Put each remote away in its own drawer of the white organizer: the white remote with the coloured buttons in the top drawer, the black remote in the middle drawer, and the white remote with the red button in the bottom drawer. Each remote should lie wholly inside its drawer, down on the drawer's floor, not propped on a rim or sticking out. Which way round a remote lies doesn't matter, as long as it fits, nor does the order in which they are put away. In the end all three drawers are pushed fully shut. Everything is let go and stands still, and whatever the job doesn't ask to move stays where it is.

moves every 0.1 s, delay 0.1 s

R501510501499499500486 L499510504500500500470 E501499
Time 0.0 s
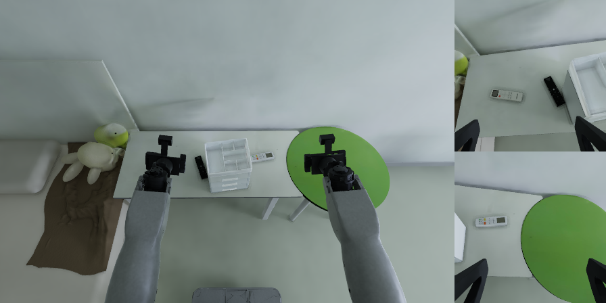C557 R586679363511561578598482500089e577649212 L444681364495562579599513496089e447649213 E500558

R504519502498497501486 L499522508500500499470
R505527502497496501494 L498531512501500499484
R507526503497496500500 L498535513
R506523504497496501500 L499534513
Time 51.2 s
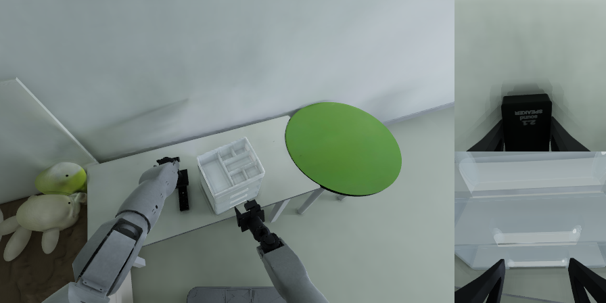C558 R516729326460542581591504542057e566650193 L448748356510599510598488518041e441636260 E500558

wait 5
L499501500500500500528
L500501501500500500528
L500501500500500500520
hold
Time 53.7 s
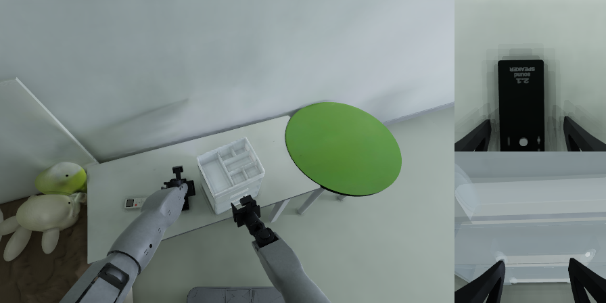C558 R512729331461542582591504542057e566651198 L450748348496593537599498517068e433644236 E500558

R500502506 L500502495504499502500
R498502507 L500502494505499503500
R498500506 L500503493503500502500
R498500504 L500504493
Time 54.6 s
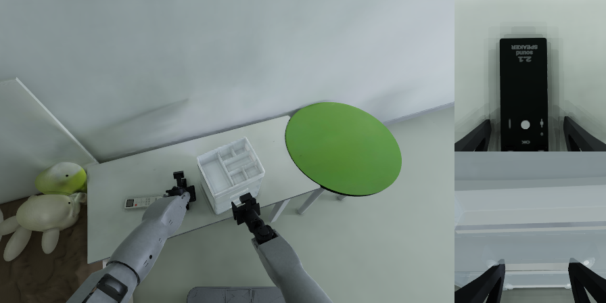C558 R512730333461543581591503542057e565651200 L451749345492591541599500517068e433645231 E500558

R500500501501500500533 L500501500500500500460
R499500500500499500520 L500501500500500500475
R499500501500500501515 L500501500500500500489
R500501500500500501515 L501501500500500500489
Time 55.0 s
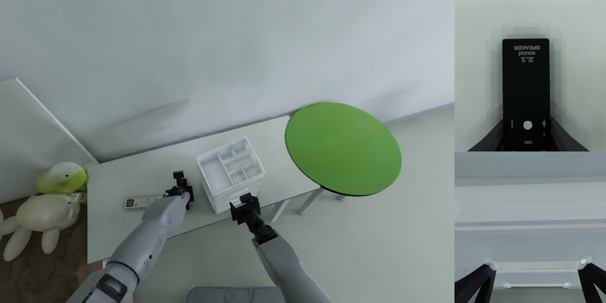C558 R512730333461543582591503541074e565651200 L450749345492591541598500517040e432645231 E500558

R499500500500500500515 L500501500500500500489
R499500500500500500515
R500501500500500500515
R503501495500500500515 L500500500
R505501491500500500515 L500499500
R509500480500500501515 L500485499
R513500470500500501515 L501471499
R514500468501500501515 L503470487500504499490
R513500471501500500515 L505477475500508500490
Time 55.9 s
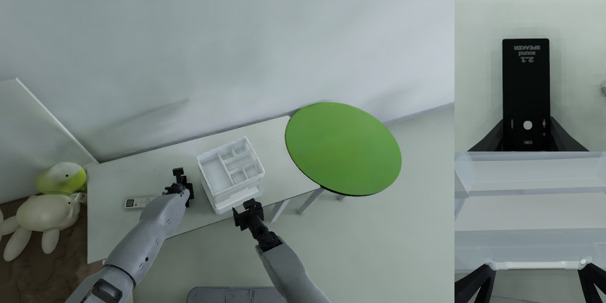C558 R516730326461543582591503542075e568650194 L451740346493590542599500516040e429645228 E500558

R512501473500500500515 L504482465499510501490
R508501482500500500515 L502492473499507501490
R508501483500500500515 L503492475499507500490
R509501480500500500515 L505487473500508500490
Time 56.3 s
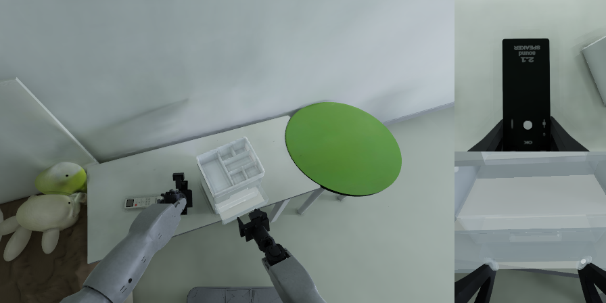C558 R520730317461543582591503542075e572649185 L453734335497591542600501506040e420643217 E500558

R511500476500500500515 L512482469500511499490
R509501481500500501515 L504491475499508501490
R507501485500500501515 L502493473499508501490
R506501486500500500515 L505489470500509500490e471485487
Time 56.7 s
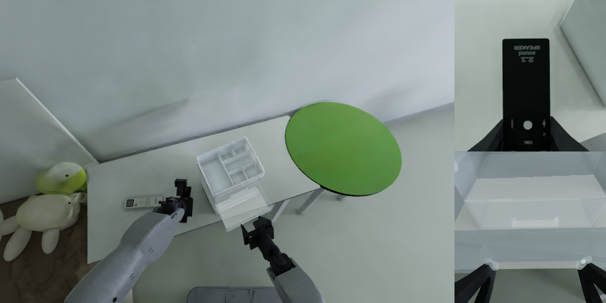C558 R523730310461543582591503542075e575647179 L456728325502591542600501494040e412639210 E500558

R508501484500500500515 L511483467500511499490e467482486
R506500487500500500515 L501489477500507501490
R504500491500500501515 L500490478500507501490
R503501494500500500515 L506487473500509500490
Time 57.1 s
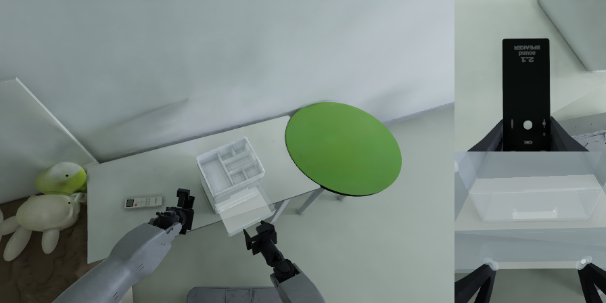C558 R526730305461543582591503542075e577646176 L459723314507591541598500482040e402634205 E500558

R502501494500500500515 L511483467500511499490
R502500496500500500515 L504491473499508501490e477484496
R501500497500500501515 L506492475499509501490e478484501
R500500498500500501515 L511486478501512501490
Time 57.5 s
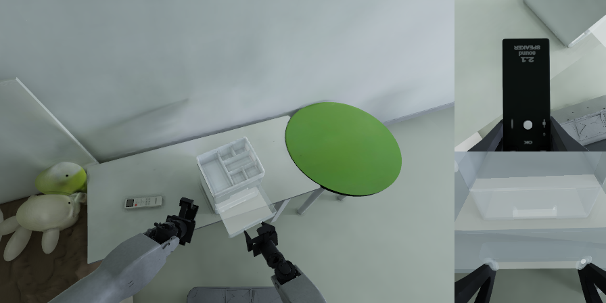C558 R526730304461543581591503542075e578646175 L463719302513591539595500469040e394628202 E500558

R500500499500500500515 L515479480502513500490
R500500499500500500515 L523484485500514500490
R501500499500500500515 L530488490500516500490
R500500499500500500515 L528490498500513499490e496498521
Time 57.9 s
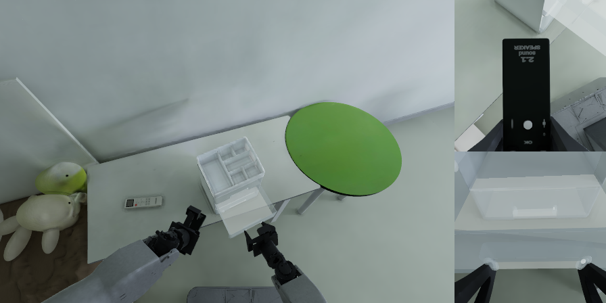C558 R526730304461543581591503542075e578646175 L470713293519591536587501451040e388623203 E500558

R500500499500500500515 L528490512501510499490e501503528
R500500500500500500515 L528493521502511500490
R500501500501500501515 L531493527503511501490
R500500500501500501515 L524495519501507500490
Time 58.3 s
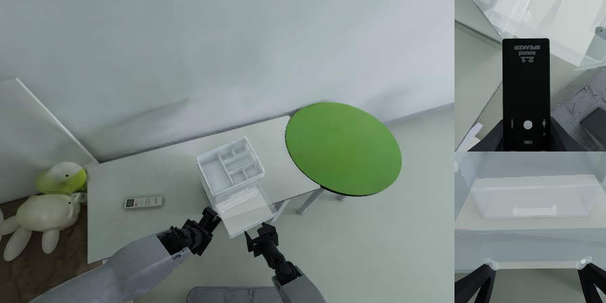C558 R526730304461543581591503542075e578645174 L481712295525591532578501437040e389624212 E500558

R500500501500500500515 L527497516500507499490e509506529
R499501501500500500515 L529499517500509499490e511505535
R500501501500500500515 L533499523500511500490
R500501500500500500515 L524494529503507500490
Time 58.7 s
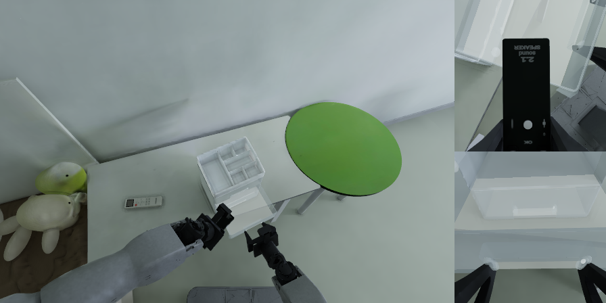C558 R526730304461543581591503542075e578645174 L492713298529592527569499428040e394626222 E500558

R499501499500500500515 L527492527503507499490
R500501500500500500515 L531497519501509499490e514501537
R500501501500500500515 L533501519500510500490e517500543
R499501500500500500515 L525497520500508500490e513498536
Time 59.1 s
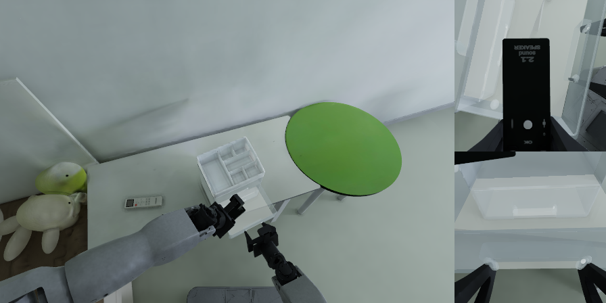C558 R526730304461543581591503542075e578645174 L502712305532591525561500420040e399628234 E500558

R500501499500500500515 L526492527502507499490
R500501500500500500515 L524493524502507499490
R500501500500500500515 L522498517501506500490
R500501500500500500515 L520499512501505500490
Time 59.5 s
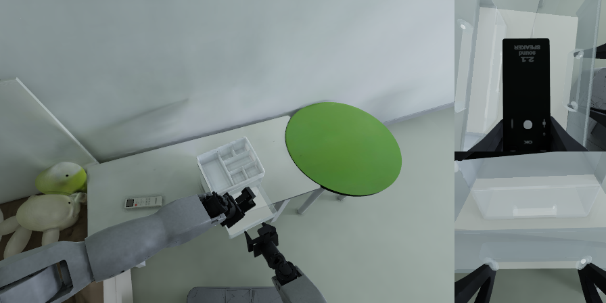C558 R526730304461543581591503542075e578645174 L511711314535591522552501415040e404627246 E500558

R500501500500500500515 L516499509500504500490e508494524
R500501500500500500515 L510499505e503492521
R500501500500500500515 L508494513502502499490
R500501500500500500515 L507494516503502499490
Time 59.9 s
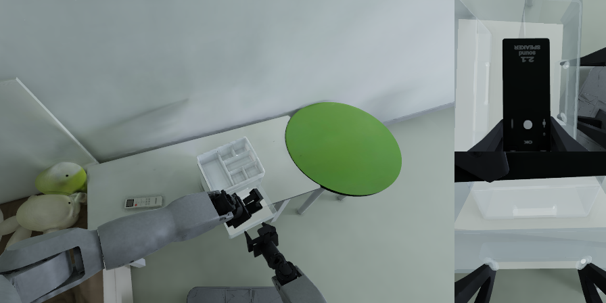C558 R526730304461543581591503542075e578645174 L516712313536591518547499412040e408626253 E500558

R500501500500500500515 L507498509
R500501500500500500515 L510500503500502500490
R500501500500500500515 L510500503500503500490e505493517
R500501500500500500515 L510500503500503500490e504491520
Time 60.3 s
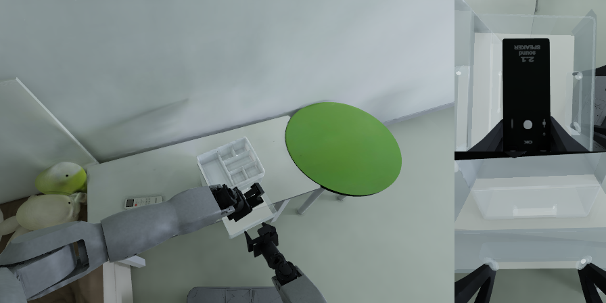C558 R526730304461543581591503542075e578645174 L518712317536591519545500411040e409624256 E500558

R500501500500500500515 L507494511
R500501500500500500515 L504493514
R499501500500500500515 L502498505
R500501500500500500515
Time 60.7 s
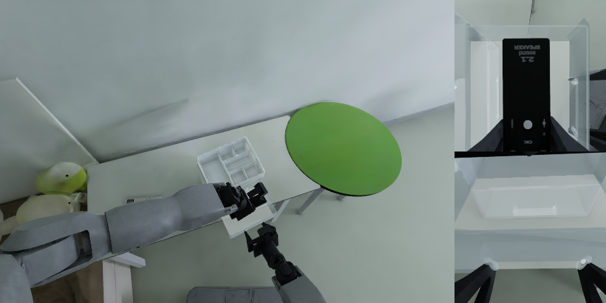C558 R526730304461543581591503542075e578645174 L520710318537591519544501410040e410622261 E500558

R500501500500500500515 L502500500
R500501500500500500515 L502500500
R500501500500500500515
R500501500500500500515 L500507498
R500501500500500500515 L499514496
R500501500500500500515 L498525495
